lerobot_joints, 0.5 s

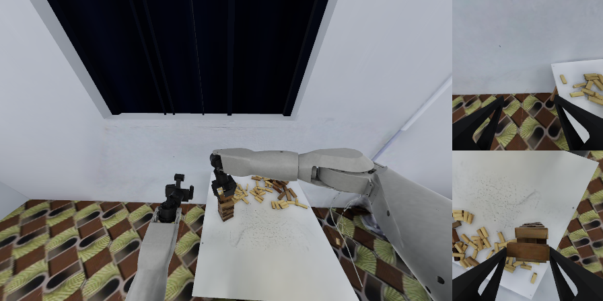R joints -82 -14 102 79 -5 44 92, 529 63 187, -25 -20 -95, -35 93 -10, 71. L joints -8 10 4 -116 1 46 1, 581 303 187, 89 8 -46, 1 -99 -15, 89. Torso joints -485. Base. Camera 154 61 769, 79 1 -61, 1 -100 0
{"right_j1.pos": -82.1, "right_j2.pos": -14.4, "right_j3.pos": 102.0, "right_j4.pos": 79.4, "right_j5.pos": -4.6, "right_j6.pos": 44.4, "right_j7.pos": 92.1, "right_grip.pos": 79, "left_j1.pos": -8.1, "left_j2.pos": 10.4, "left_j3.pos": 3.7, "left_j4.pos": -116.0, "left_j5.pos": 1.4, "left_j6.pos": 45.6, "left_j7.pos": 1.3, "left_grip.pos": 99, "t1.pos": -485.0, "forward.pos": 0.0, "left.pos": 0.0, "turn_left.pos": 0.0}

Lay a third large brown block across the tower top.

{"right_j1.pos": -81.1, "right_j2.pos": -13.7, "right_j3.pos": 102.2, "right_j4.pos": 78.6, "right_j5.pos": -3.0, "right_j6.pos": 45.9, "right_j7.pos": 91.4, "right_grip.pos": 34, "left_j1.pos": -8.1, "left_j2.pos": 10.4, "left_j3.pos": 3.7, "left_j4.pos": -116.0, "left_j5.pos": 1.4, "left_j6.pos": 45.6, "left_j7.pos": 1.3, "left_grip.pos": 99, "t1.pos": -485.0, "forward.pos": 0.0, "left.pos": 0.0, "turn_left.pos": 0.0}
